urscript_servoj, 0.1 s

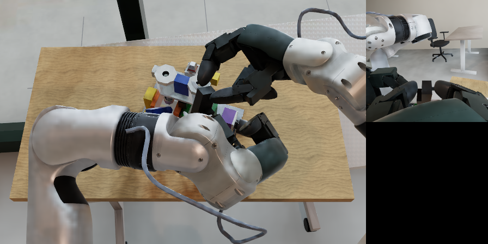R joints -89 -61 60 3 77 43 18, 292 -15 342, -50 85 -15, 86 47 -18, 23, tips -26 62 123, -24 92 120, -53 37 50. L joints -109 26 -67 -13 32 -45 -65, 256 -18 309, 84 50 -22, 3 -44 -90, 11, tips 16 72 117, 19 91 115, 49 35 47. Camera 1 3 803, 46 3 -89, 1 -100 -3
servoj([-1.5590, -1.0724, 1.0413, 0.0477, 1.3354, 0.7527, 0.3083]) # right
rq_move(193) # right
set_thumb([-0.026, 0.062, 0.123]) # right
set_index([-0.024, 0.092, 0.120]) # right
set_middle([-0.053, 0.037, 0.050]) # right
servoj([-1.9079, 0.4466, -1.1774, -0.2224, 0.5629, -0.7935, -1.1412]) # left
rq_move(225) # left
set_thumb([0.016, 0.072, 0.117]) # left
set_index([0.019, 0.091, 0.115]) # left
set_middle([0.049, 0.035, 0.047]) # left

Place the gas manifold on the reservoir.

servoj([-1.5716, -1.0982, 1.0713, 0.1204, 1.2502, 0.7154, 0.4334]) # right
rq_move(162) # right
set_thumb([-0.026, 0.061, 0.124]) # right
set_index([-0.024, 0.094, 0.121]) # right
servoj([-1.9114, 0.4473, -1.1803, -0.2240, 0.5621, -0.7938, -1.1512]) # left
rq_move(255) # left
set_middle([0.049, 0.035, 0.046]) # left
